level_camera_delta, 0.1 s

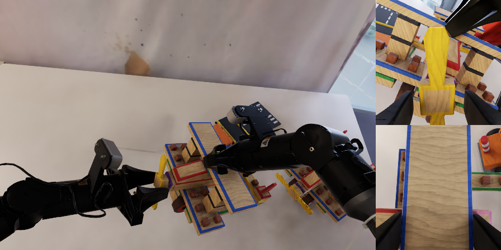R 72 472 268, -53 78 33, 84 43 34, 63. L -64 478 212, 84 43 33, 50 -36 -79, 50. Camera 733, 0 79 61, 100 0 0

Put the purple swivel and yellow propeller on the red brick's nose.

R500500500500500500459 L502499503501500500499
